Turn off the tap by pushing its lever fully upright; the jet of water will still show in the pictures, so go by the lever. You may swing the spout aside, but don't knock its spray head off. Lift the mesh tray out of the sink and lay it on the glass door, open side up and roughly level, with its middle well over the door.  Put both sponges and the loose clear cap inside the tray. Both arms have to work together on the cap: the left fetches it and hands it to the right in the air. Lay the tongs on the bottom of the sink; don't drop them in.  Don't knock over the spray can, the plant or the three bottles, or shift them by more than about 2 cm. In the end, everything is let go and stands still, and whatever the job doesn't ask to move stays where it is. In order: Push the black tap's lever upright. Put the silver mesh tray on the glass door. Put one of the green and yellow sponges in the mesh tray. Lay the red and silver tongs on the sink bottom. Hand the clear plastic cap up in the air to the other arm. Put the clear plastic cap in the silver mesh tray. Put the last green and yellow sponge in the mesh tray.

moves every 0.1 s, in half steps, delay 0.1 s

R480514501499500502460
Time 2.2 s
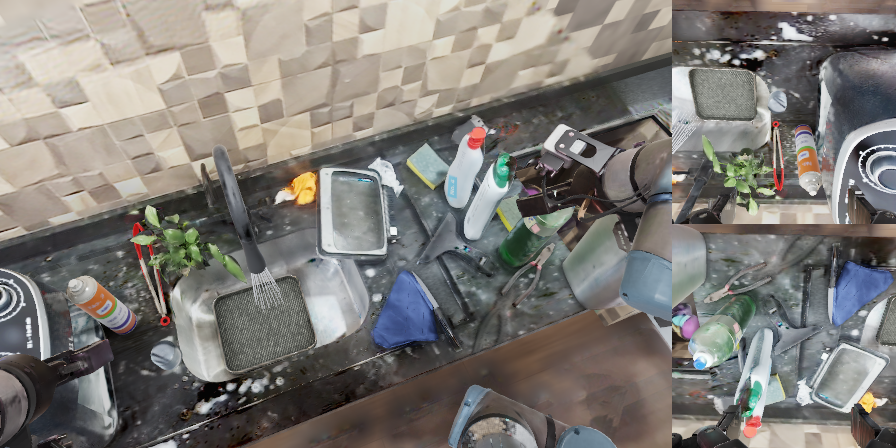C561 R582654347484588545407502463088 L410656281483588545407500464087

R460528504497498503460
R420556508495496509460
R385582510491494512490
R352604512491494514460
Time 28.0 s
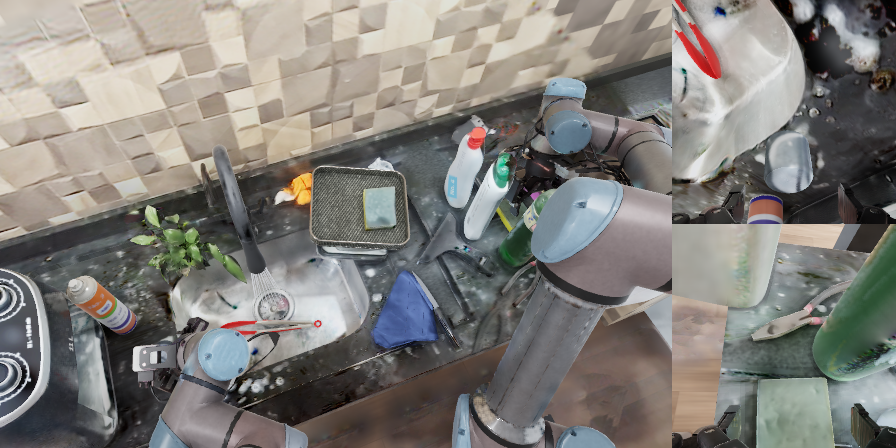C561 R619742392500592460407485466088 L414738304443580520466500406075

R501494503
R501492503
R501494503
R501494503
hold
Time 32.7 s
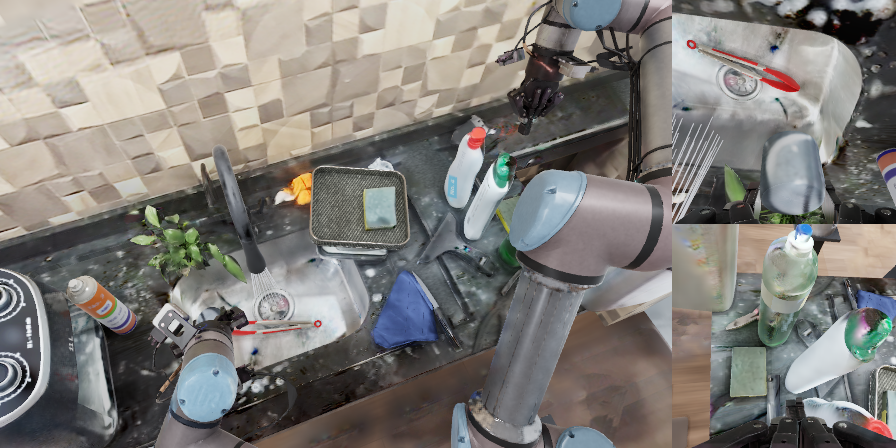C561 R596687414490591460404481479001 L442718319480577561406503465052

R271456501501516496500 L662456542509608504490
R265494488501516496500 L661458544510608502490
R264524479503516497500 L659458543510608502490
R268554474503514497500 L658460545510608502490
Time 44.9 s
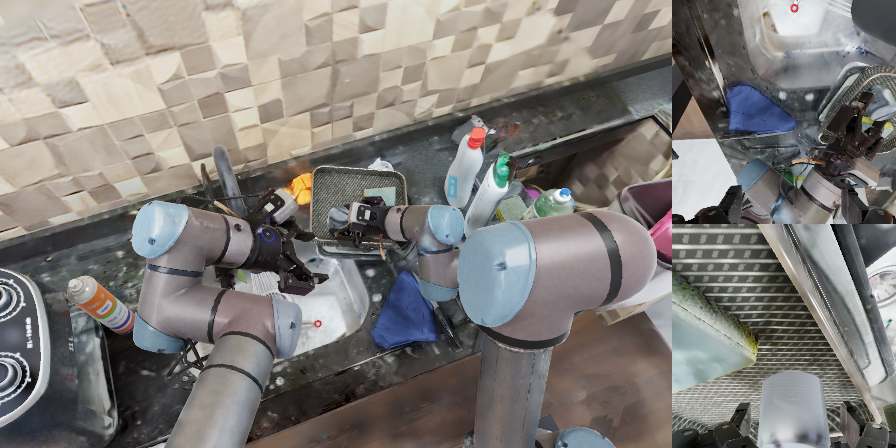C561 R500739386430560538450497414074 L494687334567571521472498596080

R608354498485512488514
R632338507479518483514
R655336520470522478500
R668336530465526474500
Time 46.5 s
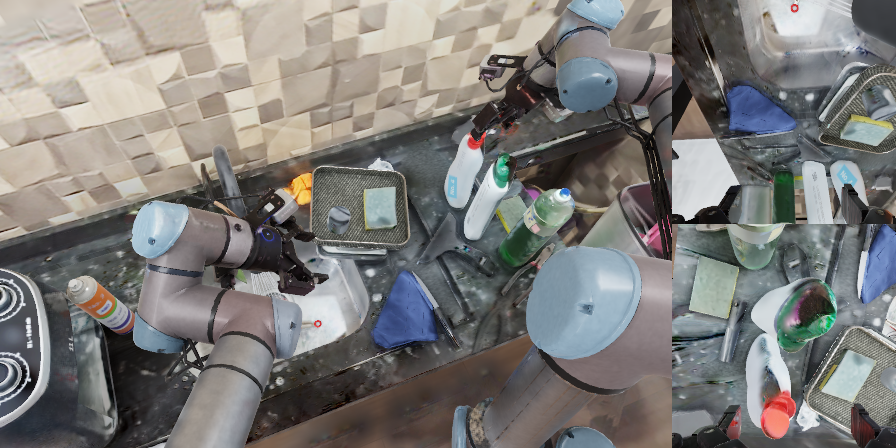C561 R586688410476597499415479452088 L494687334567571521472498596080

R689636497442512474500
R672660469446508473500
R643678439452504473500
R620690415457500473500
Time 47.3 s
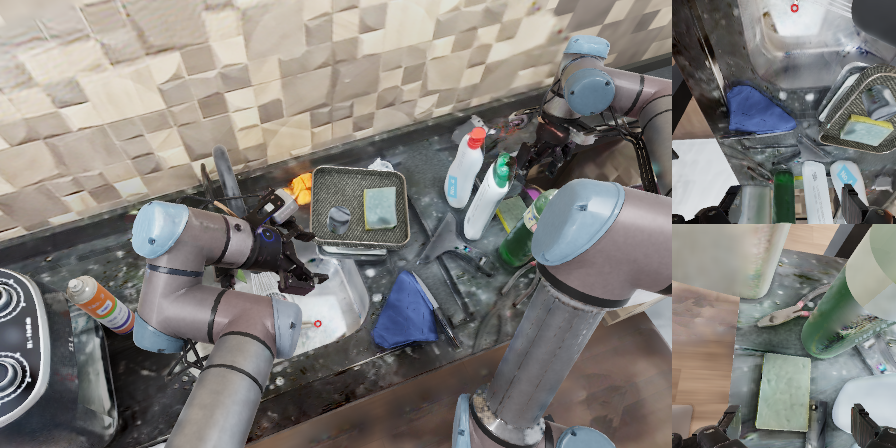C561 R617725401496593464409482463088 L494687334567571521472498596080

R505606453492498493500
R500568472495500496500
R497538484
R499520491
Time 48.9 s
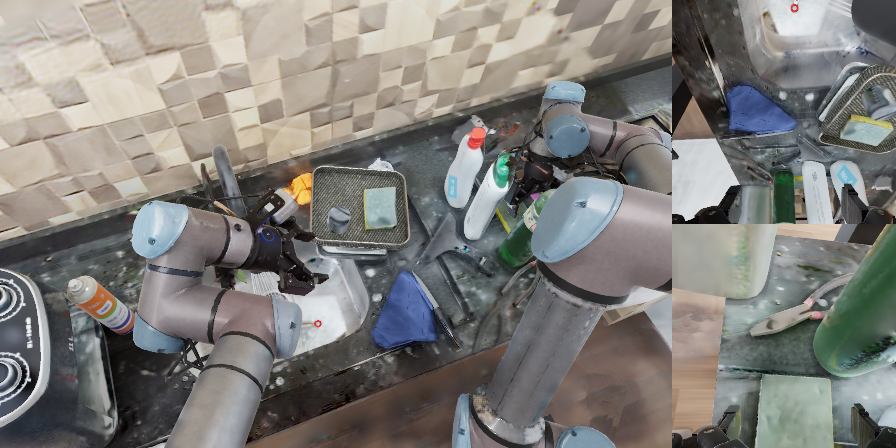C561 R618746392499593462406486469088 L494687334567571521472498596080

R494544493505506498500
R497530497
R497522497
R497516497500500500460
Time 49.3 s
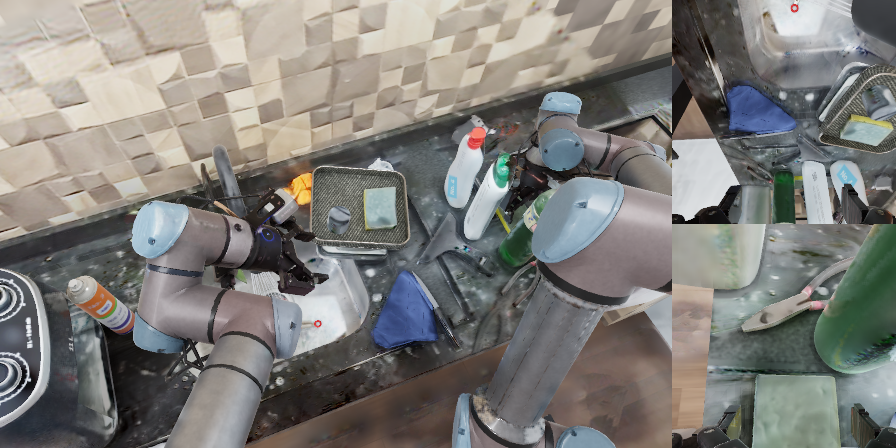C561 R617750391499593464405488471088 L494687334567571521472498596080

R500500500
R500500500
R500498500500500500514
R499496502500500500513
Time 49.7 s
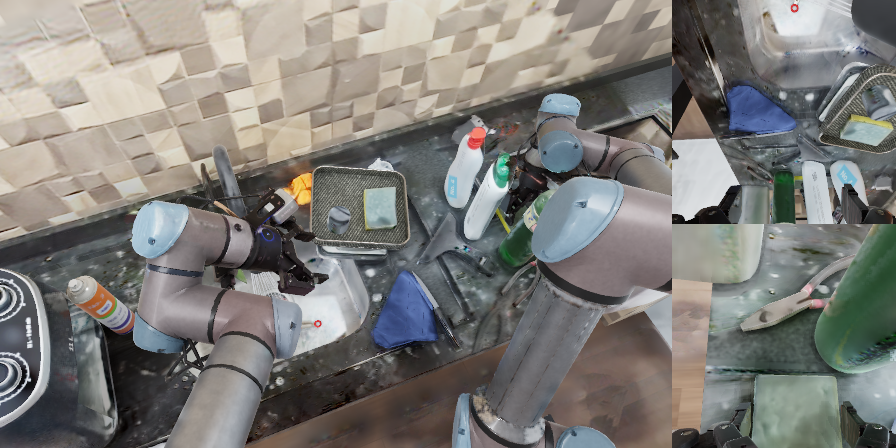C561 R617751391499593464405488471060 L494687334567571521472498596080

R499496502500500500527
R499496502500500500540
R499496502500500500527
R499498502500500500512
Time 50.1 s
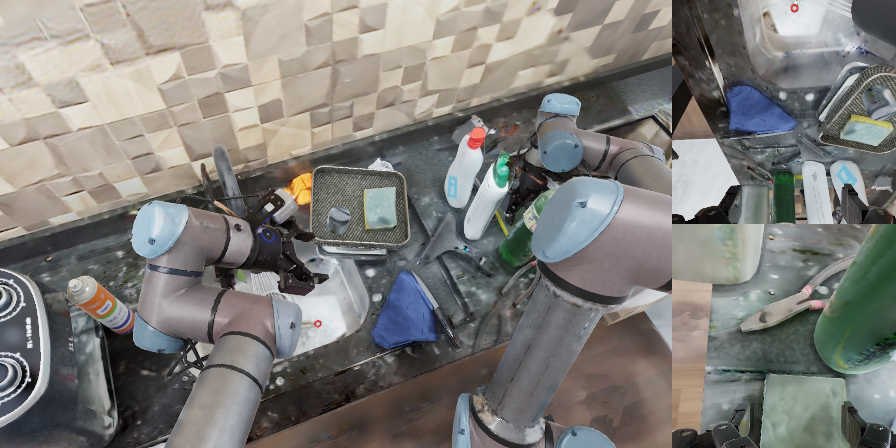C561 R617751391499593464405488471088 L494687334567571521472498596080

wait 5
R497502501491500496500
R495502502481500495500
R494504504475500493500
R494504504473500492500
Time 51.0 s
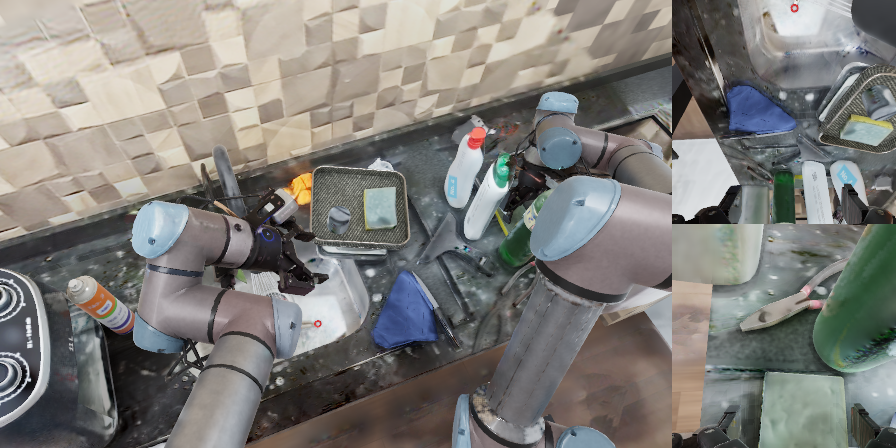C561 R617750391500592460405488471088 L494687334567571521472498596080

R494506504475500493500
R495508502479500494500
R497508503485500494500
R497508501491500496500
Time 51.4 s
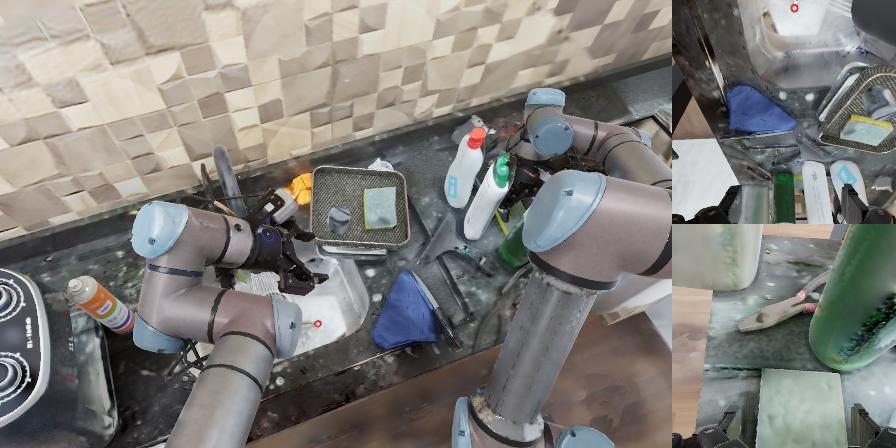C561 R616751392503587451405488473088 L494687334567571521472498596080

R500506500494500498460
R500504500496500499460
R500502500498500499460
hold
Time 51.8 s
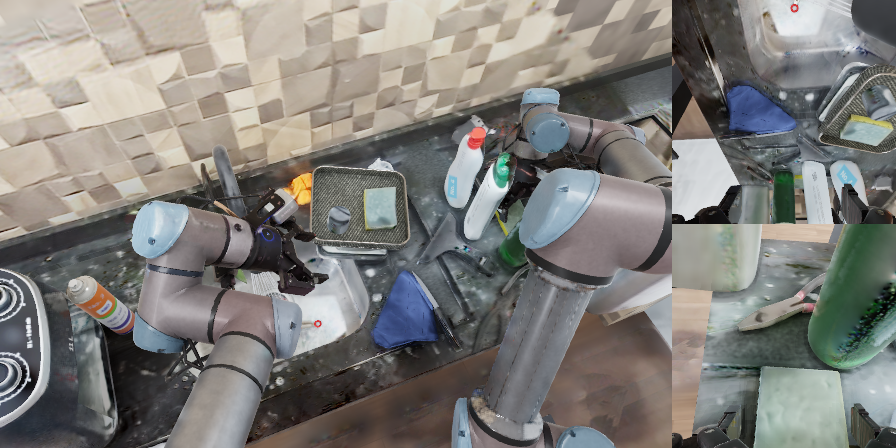C561 R616752392504586449405488473074 L494687334567571521472498596080

R500500500500500500460
R501500498500500500460
R499502497500500500460
R499502497500500500460
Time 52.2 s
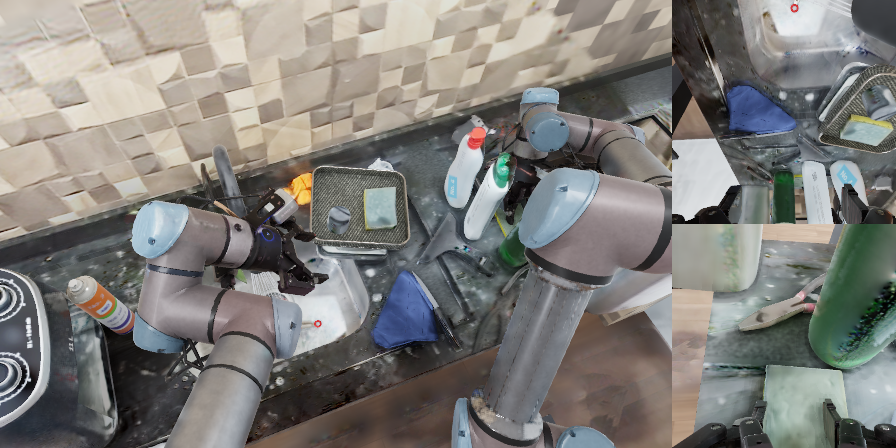C561 R616752392504586449404488473044 L494687334567571521472498596080

R499502497500502500460
R499502497500502500460
R498490499500502500506
R499478502499502502506
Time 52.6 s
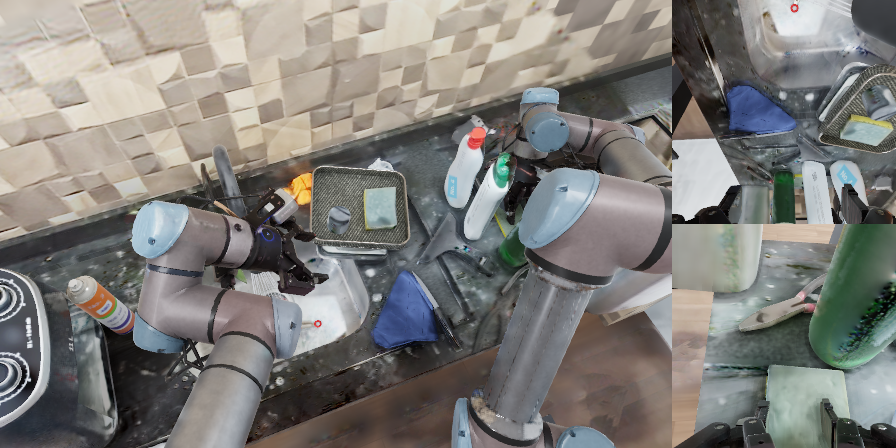C561 R616752392504586449404489473044 L494687334567571521472498596080

R498472499498508499540
R496470499496514499540
R494474498498516495540
R495480496498516495538
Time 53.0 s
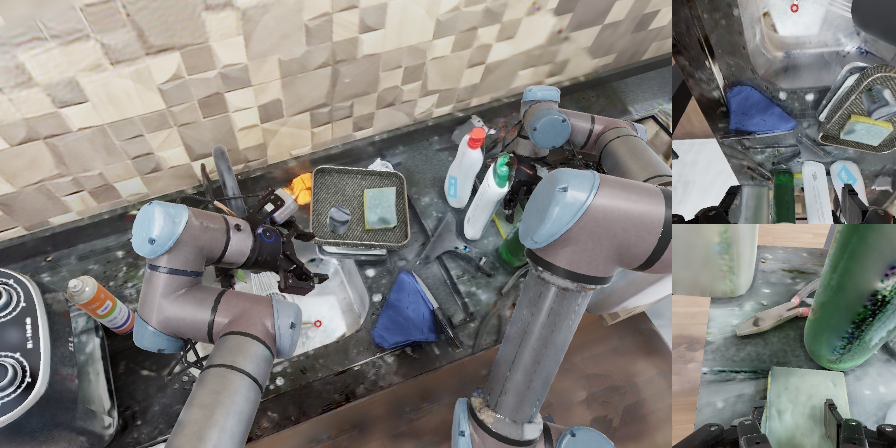C561 R615749392502585448403488477063 L494687334567571521472498596080

R495486496500512496525
R497490497499508497510
R500494500501504498507
R500494500
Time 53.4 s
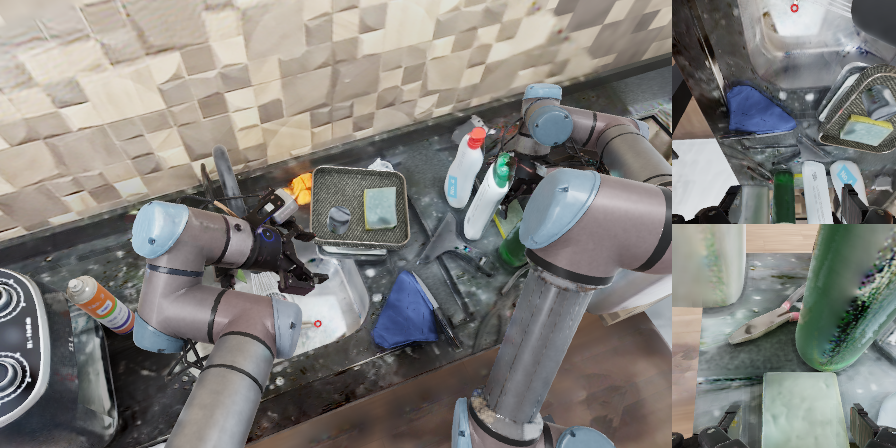C561 R615748391502585447402490481088 L494687334567571521472498596080

R502496501
R502496501
R502496501
hold
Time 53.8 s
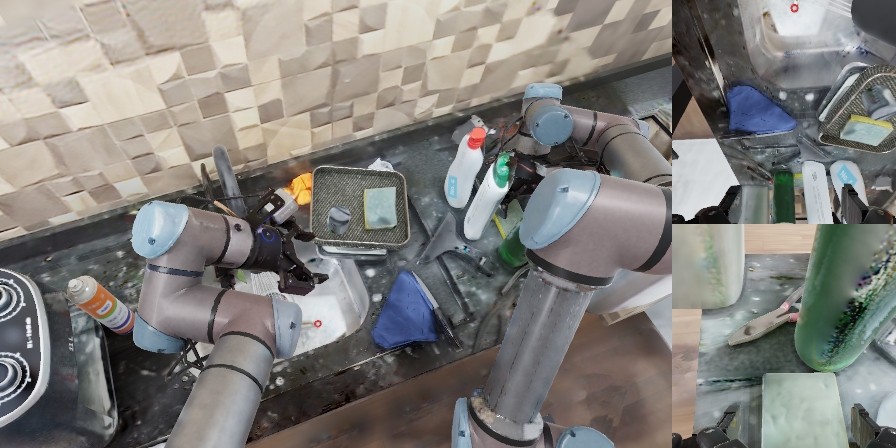C561 R615748391502585447402490481088 L494687334567571521472498596080

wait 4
R496510499499504502500
R491520496499506502500
R491530496499506502500
R493540495
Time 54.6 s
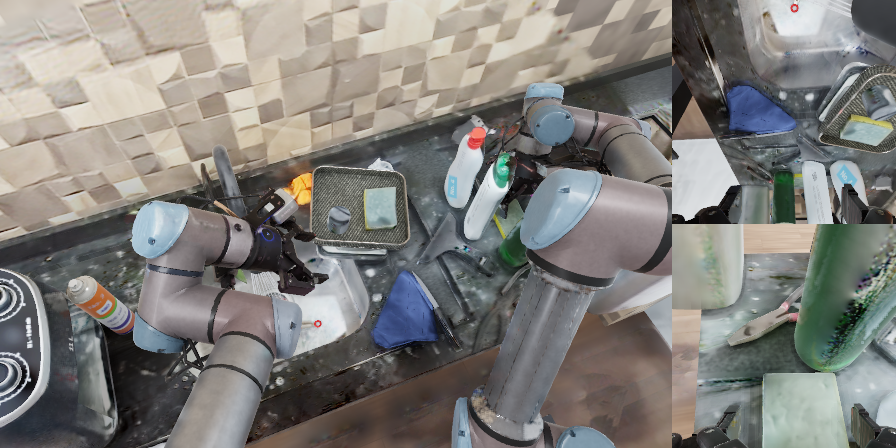C561 R615748391500585447402490483088 L494687334567571521472498596080

R495536496
R497532497
R501522498499500497500
R504516501
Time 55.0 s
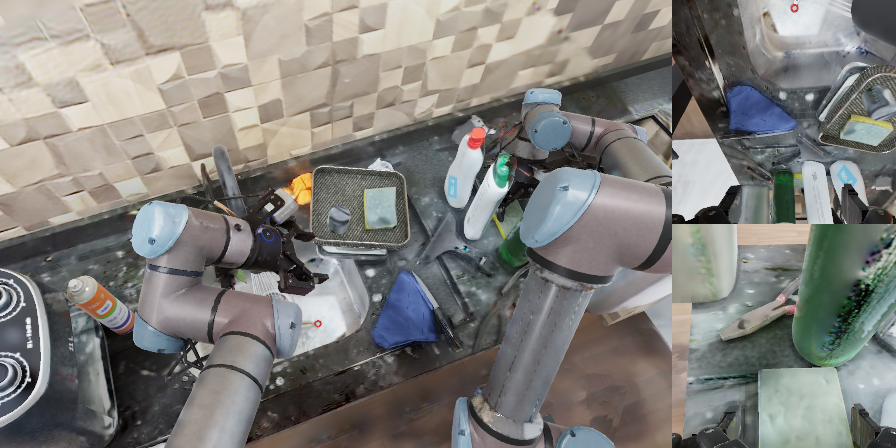C561 R614752391500585447402490484088 L494687334567571521472498596080

R509508504500496494500
R514504503502492490500
R511502504502492490500
R509500504502492490500
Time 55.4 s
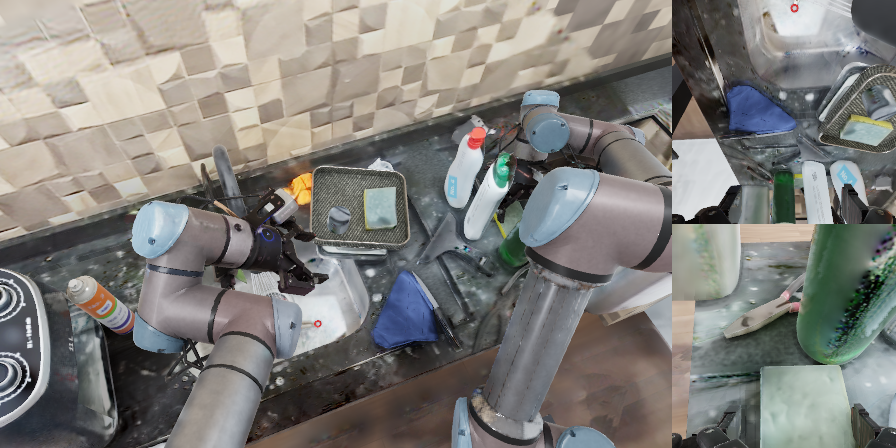C561 R615753391503585448402492482088 L494687334567571521472498596080

R506498502500494494460
R504498501500496496460
R502498501501498498460
hold
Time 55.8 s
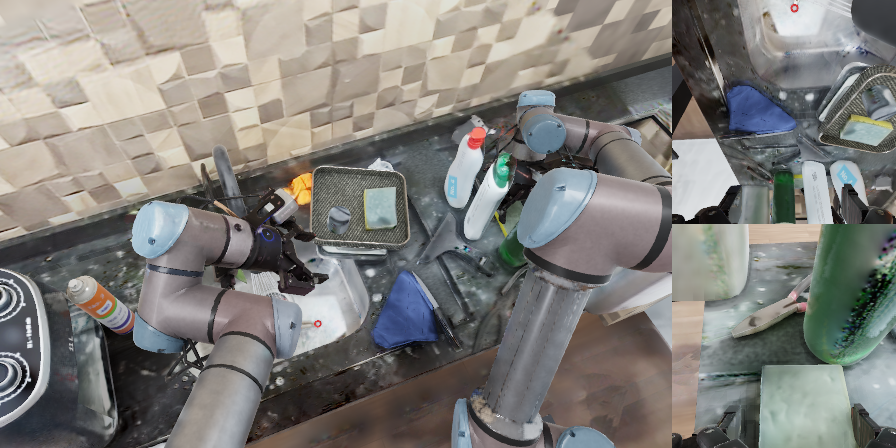C561 R616753391506585448402495480074 L494687334567571521472498596080

R499500502501500498460
R498500499500500500460
R498500499500500500460
R498500499500500500460
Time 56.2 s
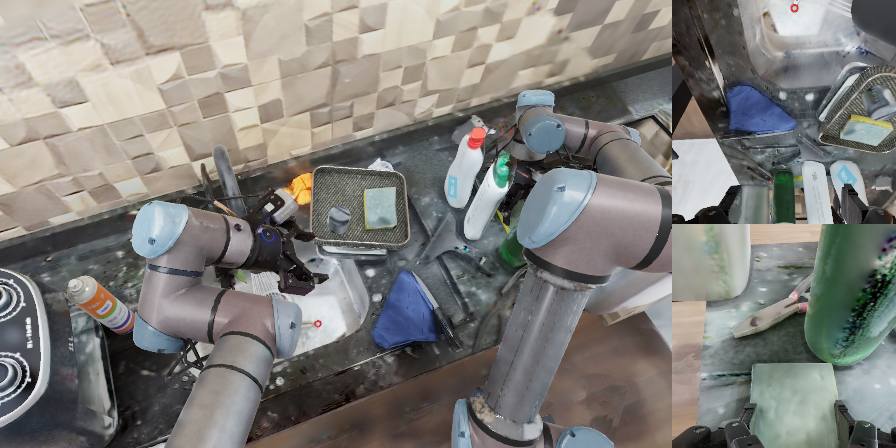C561 R616753392507585448402496480064 L494687334567571521472498596080

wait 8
R503478503
R504456506
R504412523499502502490
R504374540501502503490
R498338561503506503490
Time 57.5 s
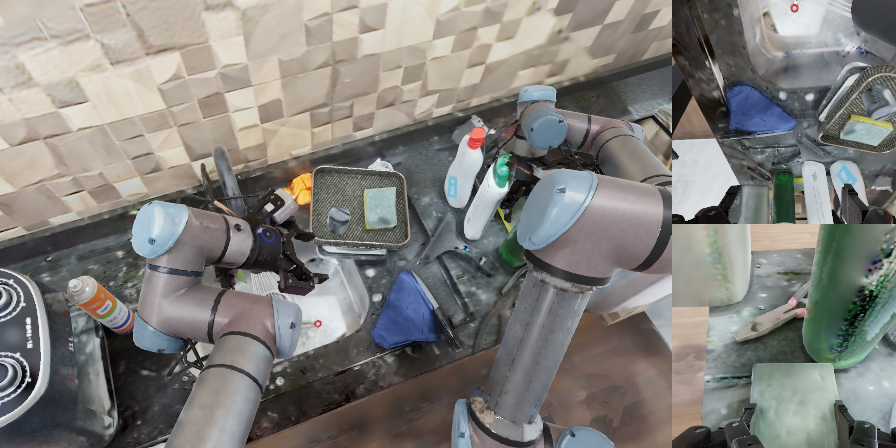C561 R616746393506585448402495480064 L494687334567571521472498596080

R491310580507506505490
R476294591509508505490
R465284598508508507490
R442284596510510508490
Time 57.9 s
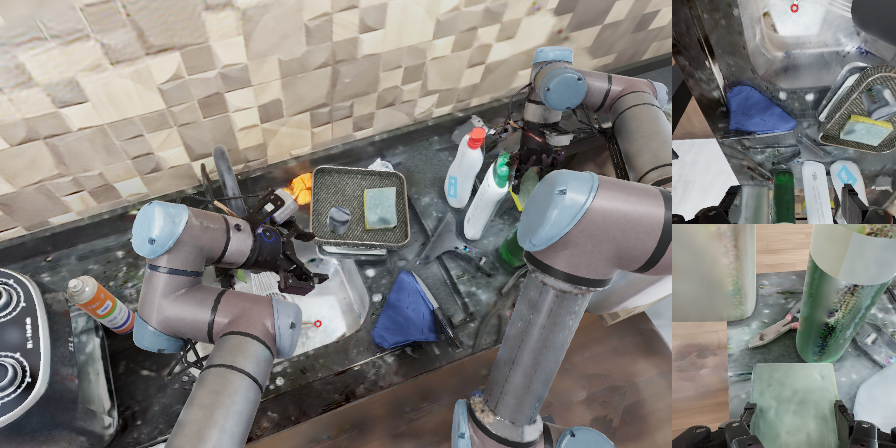C561 R615723403503587450402494483064 L494687334567571521472498596080

R427286592510510508490
R396296576511512506490
R374304561511512506490
R341336536511512506490
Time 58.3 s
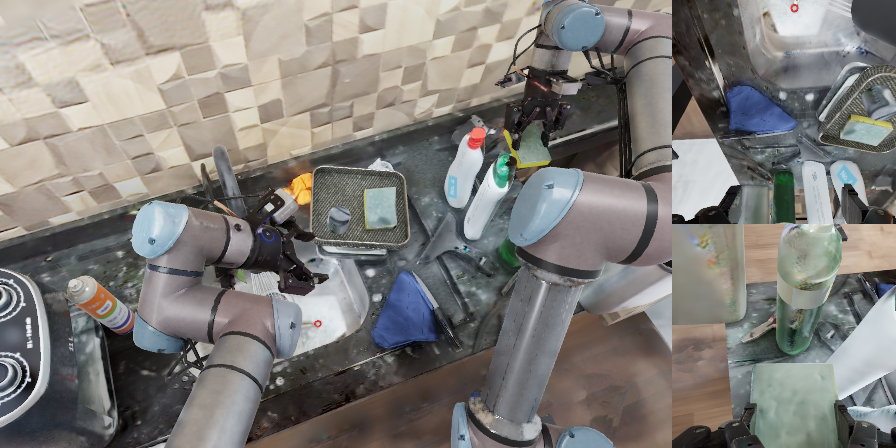C561 R607701413499589454401492486064 L494687334567571521472498596080

R316362516511512506490
R290410495509512504490
R273450482507512503490
R266498473506510502490
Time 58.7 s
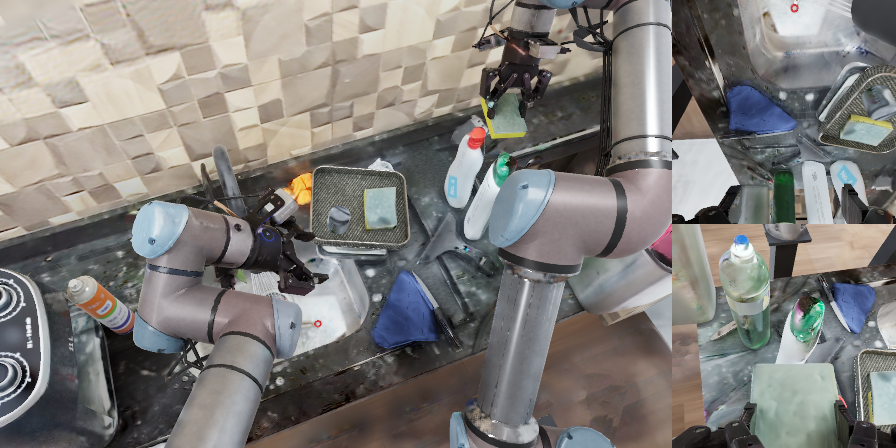C561 R586684416495591458401490491064 L494687334567571521472498596080

R264530468506510502490
R269564466505508504490
R274590463505508504490
R282612464503508503490
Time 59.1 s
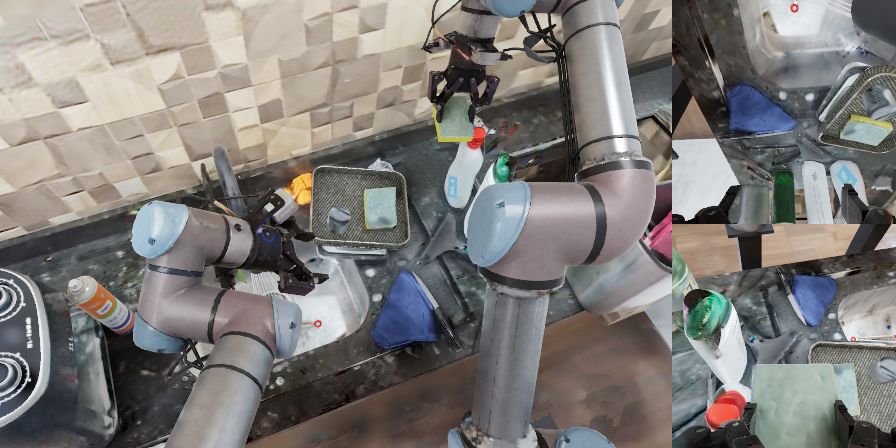C561 R555687413492592461401489495064 L494687334567571521472498596080

R288626462503506503490
R295640465501506503490
R301648465501506503490
R311660469
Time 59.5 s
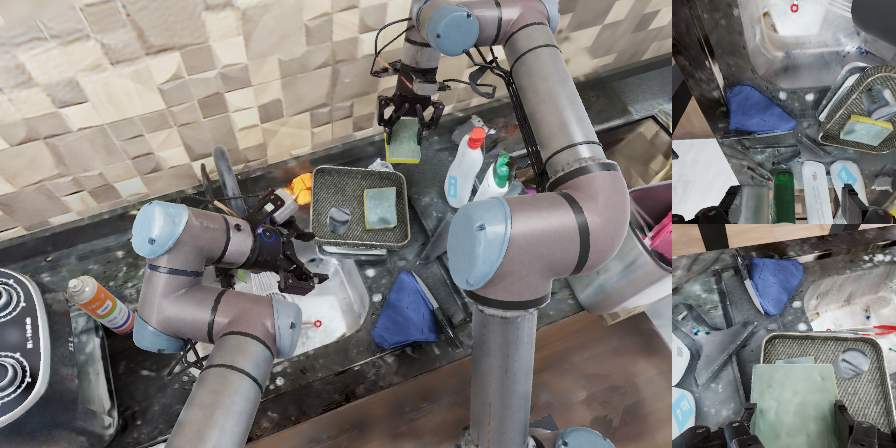C561 R530702409490592462401488498063 L494687334567571521472498596080

R316672473497504501490
R341672478496504500490
R365668485494502500490
R404650489
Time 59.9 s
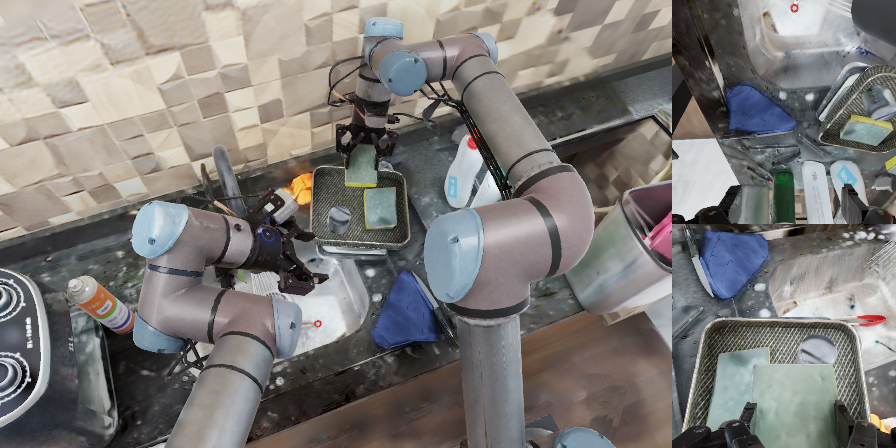C561 R509721406488592462401487499063 L494687334567571521472498596080

R436634493
R464606495
R482582497
R490556498
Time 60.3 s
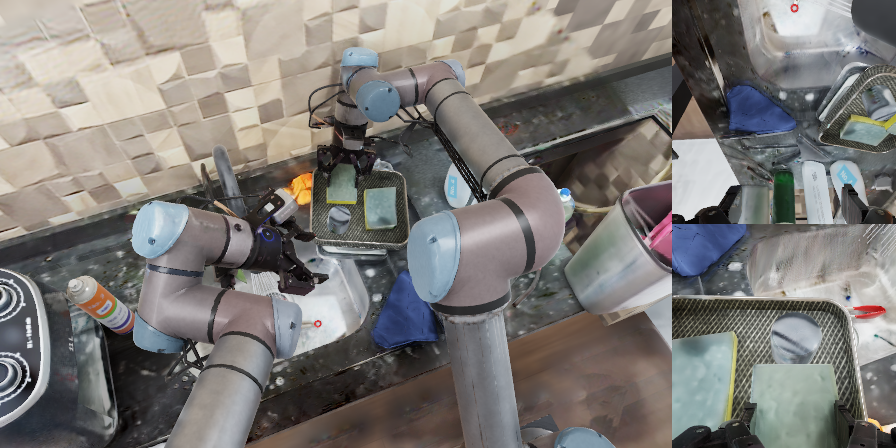C561 R502735405488591461401487500063 L494687334567571521472498596080

R496538499
R498526499498500499522
R498516499498500499522
R500512500500500500522
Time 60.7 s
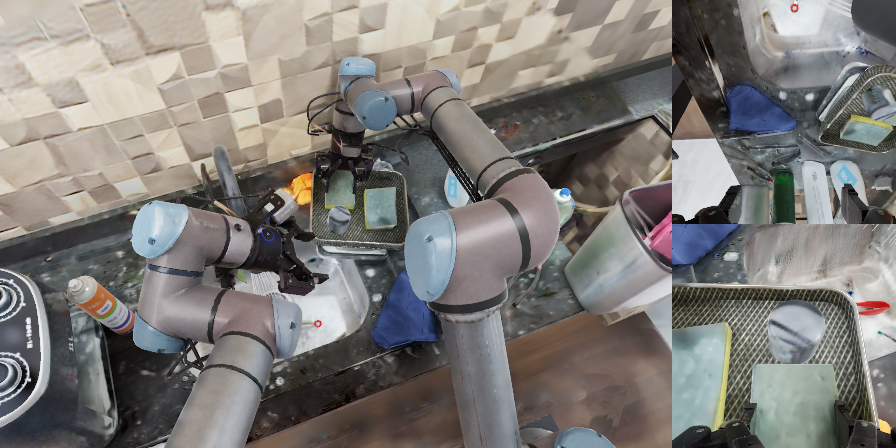C561 R501740405489591460401487500063 L494687334567571521472498596080

R500508500500500500522
R500506500500500500517
R501504498
hold
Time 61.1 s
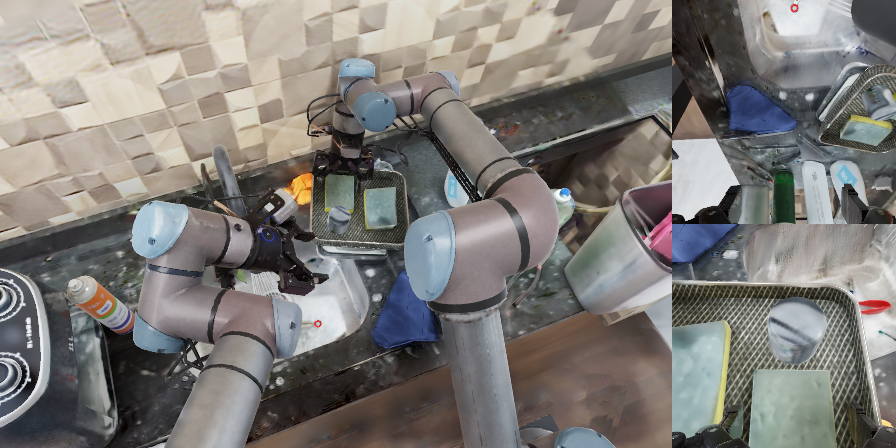C561 R501741405489591460401487500085 L494687334567571521472498596080

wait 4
R500482500
R503462499
R505438493
R506416489
R511388476
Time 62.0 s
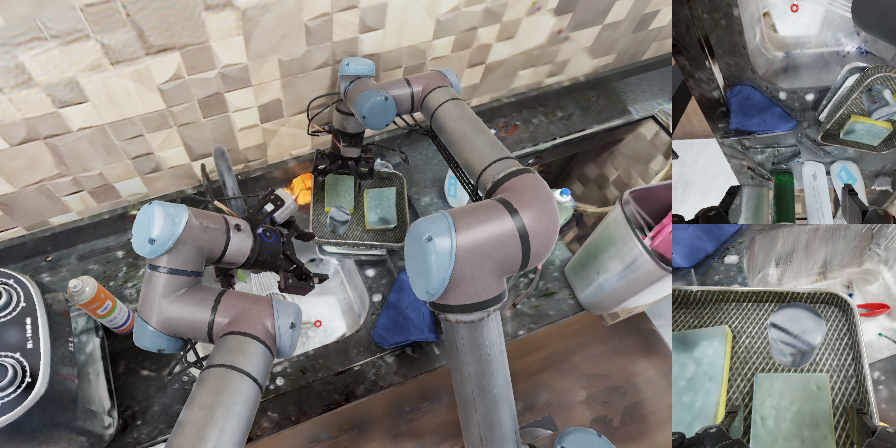C561 R501737404489591460401488500085 L494687334567571521472498596080

R514370464
R515372461
R514382463
R511414472
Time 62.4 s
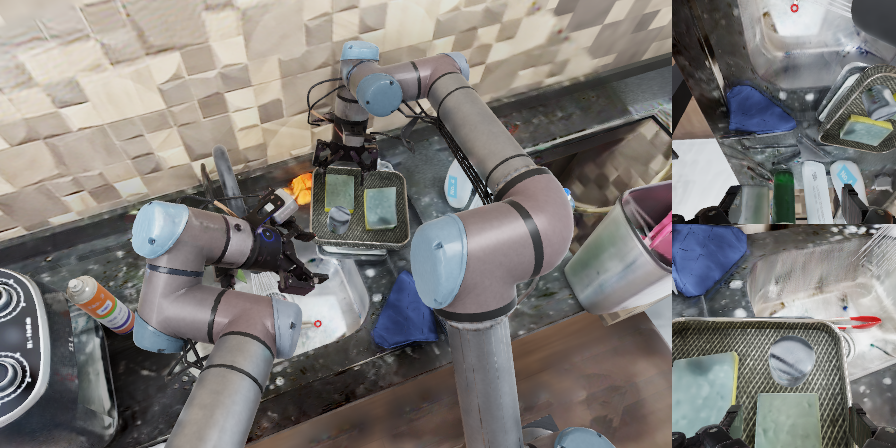C561 R503723400489591460401488500085 L494687334567571521472498596080

R509444482
R506466489
R504480495
R503488499
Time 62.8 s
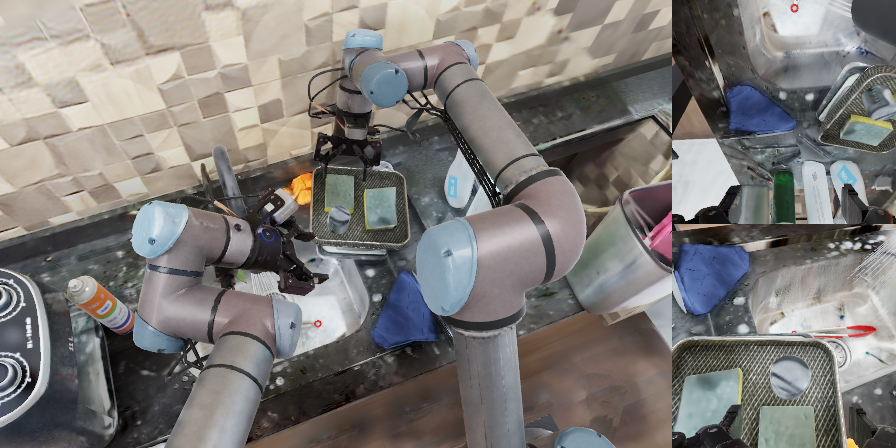C561 R503717398489591460401488500085 L494687334567571521472498596080

R503492499
R502494501
R502496501
hold
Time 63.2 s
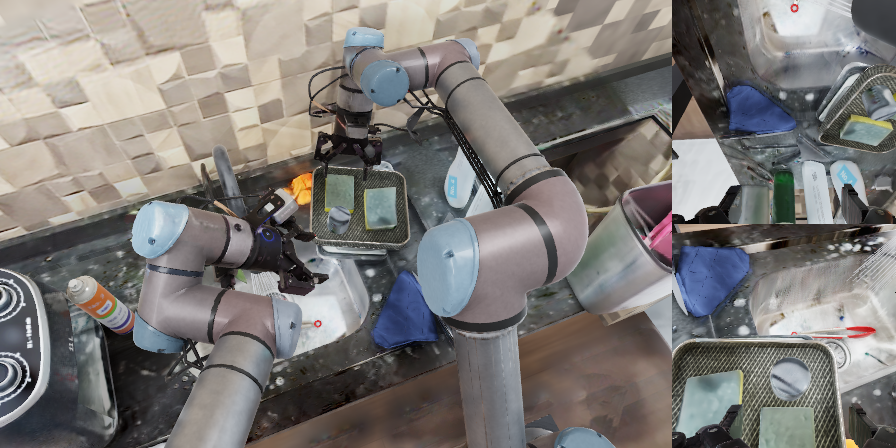C561 R504716398489591460401488500085 L494687334567571521472498596080

hold
hold
hold
hold
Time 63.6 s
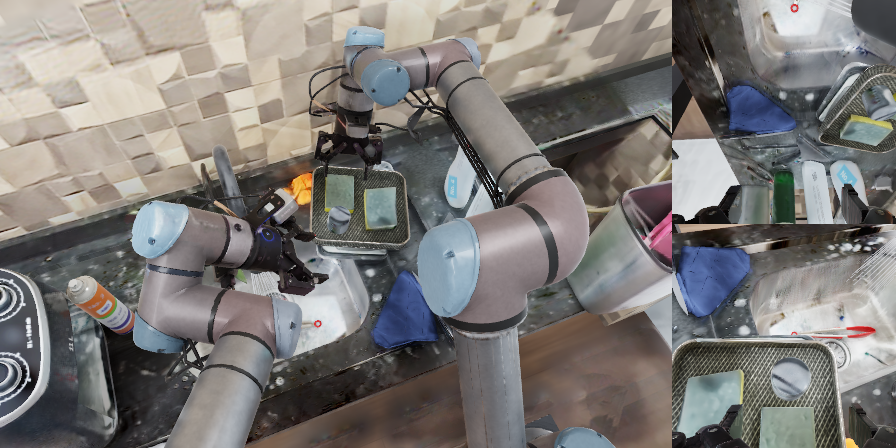C561 R504716398489591460401488500085 L494687334567571521472498596080

hold
hold
hold
hold
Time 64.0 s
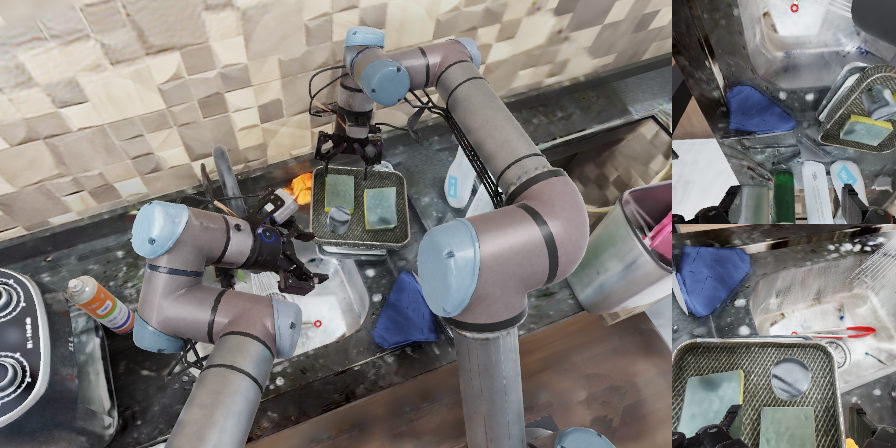C561 R504716398489591460401488500085 L494687334567571521472498596080

hold
hold
hold
hold
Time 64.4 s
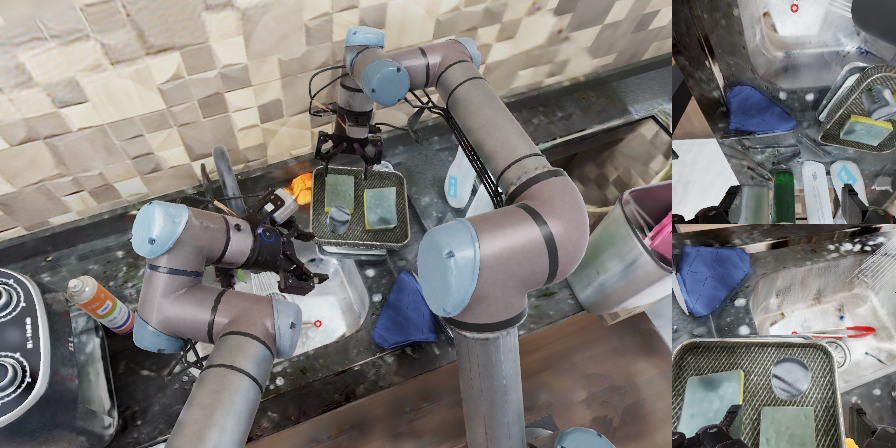C561 R504716398489591460401488500085 L494687334567571521472498596080

done
